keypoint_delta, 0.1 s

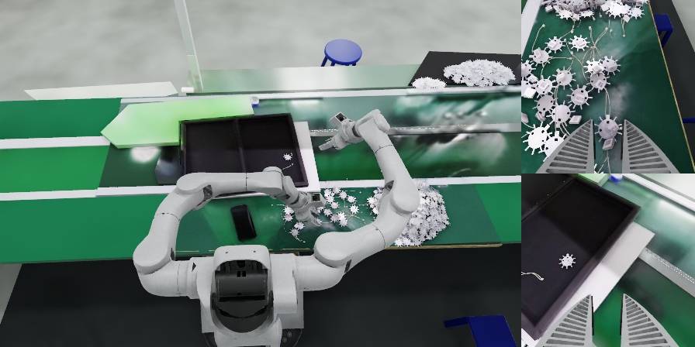R 295 1117 843, -33 87 37, 73 0 68, 38. L 246 1242 526, 51 86 -1, -1 -1 -100, 38. Camera 1273, 0 85 52, 100 0 0

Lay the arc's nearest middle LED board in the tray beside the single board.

R500500500496500497503500503 L501505500500499495500499504
